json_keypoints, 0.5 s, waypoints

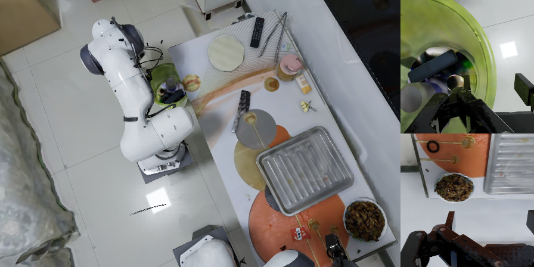R 346 -300 393, 47 2 -88, -2 100 2, 88. L 6 702 -251, 5 -45 -89, -98 17 -14, 58. Camera 53 30 1194, 9 19 -98, 91 -42 0
{"right": {"points": [289.2, -302.6, 498.9, 346.8, -353.7, 392.2, 345.1, -246.0, 394.2]}, "left": {"points": [-0.2, 755.6, -143.7, -32.1, 708.4, -256.2, 43.6, 695.1, -245.3]}}

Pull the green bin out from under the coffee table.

{"left": {"points": [0.8, 740.8, -174.2, -31.3, 694.1, -286.9, 44.3, 680.6, -276.1]}}
